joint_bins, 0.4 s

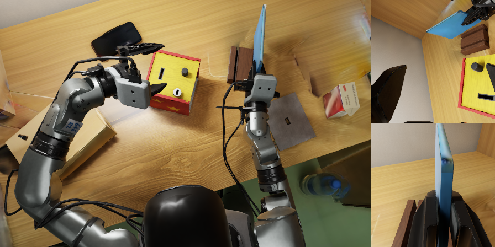R joints -16 -12 1 -14 19 21 -21, 376 -212 106, 97 -22 -9, -22 -97 -2, 8. L joints -90 65 -64 10 -37 -18 -46, 351 22 257, 30 -88 -36, -66 8 -75, 81. Camera 97 10 942, 19 -3 -98, -15 -99 0

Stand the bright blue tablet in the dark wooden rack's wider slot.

131 132 130 133 121 118 122 0 128 128 128 128 128 128 128 255
